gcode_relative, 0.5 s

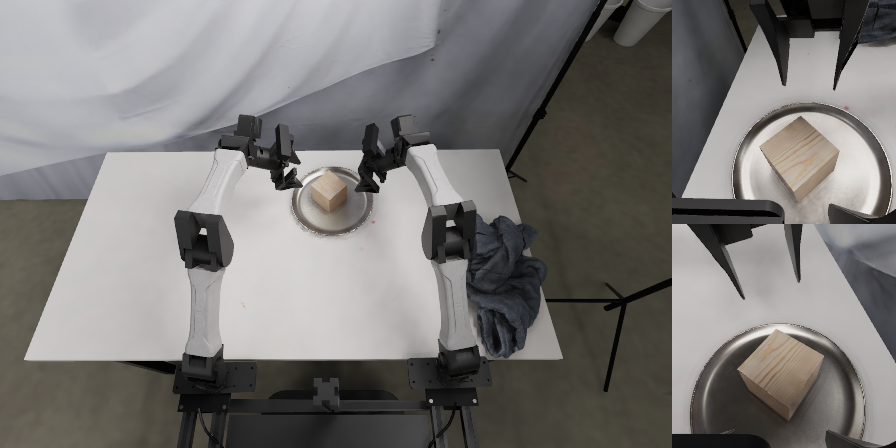R 522 -94 123, 12 82 -56, 99 -17 -3, 74. L 534 90 141, 16 -83 -54, -99 -10 -14, 74. Camera -94 -19 975, 48 0 -88, -2 -100 -1

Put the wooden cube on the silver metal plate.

T1 G91 G1 X0.7 Y-1.0 Z-0.4 A0.0 B0.0 C0.0 S73.9
T2 G91 G1 X0.1 Y0.7 Z0.2 A0.0 B0.1 C0.2 S73.8
